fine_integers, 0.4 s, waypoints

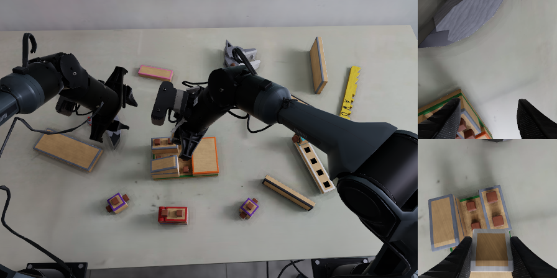R 307 45 125, 6 44 -89, 98 -19 -3, 31. L 364 169 110, 20 -30 -93, 91 -30 29, 52. Camera 4 0 717, 44 -3 -90, -2 -100 2
30728,4493,12495,-21516,-17706,-4837,3088,36434,16934,10992,22740,15841,-150,5167

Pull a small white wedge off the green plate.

38023,12589,10966,-25863,-12247,-6281,0,46100,25399,9609,26483,11827,4181,5310
